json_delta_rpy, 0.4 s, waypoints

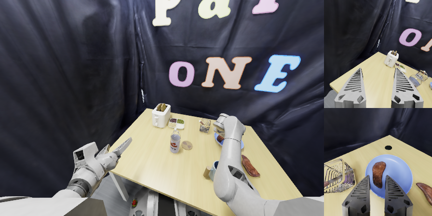R 446 -478 75, 44 -47 -76, -78 -62 -7, 58. L 220 251 250, 94 -3 -34, 9 -94 32, 119. Base. Camera -119 25 660, 87 0 -50, 0 -100 0

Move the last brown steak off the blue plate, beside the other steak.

{"right": {"position": {"x": 14.9, "y": -13.5, "z": -18.3}, "rotation": {"roll": 0.4, "pitch": -0.3, "yaw": 0.9}, "grip": 0.48}, "left": {"position": {"x": 0.0, "y": 0.0, "z": 0.1}}}
